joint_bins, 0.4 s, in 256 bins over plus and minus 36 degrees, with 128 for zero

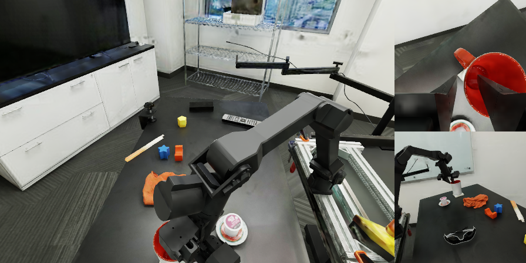R joints 35 121 105 -50 -2 -14, 410 291 115, 30 26 -92, 74 -67 6, 31. Camera 366 475 581, 7 -79 -61, -100 -9 0

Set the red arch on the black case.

128 123 137 115 128 128 106
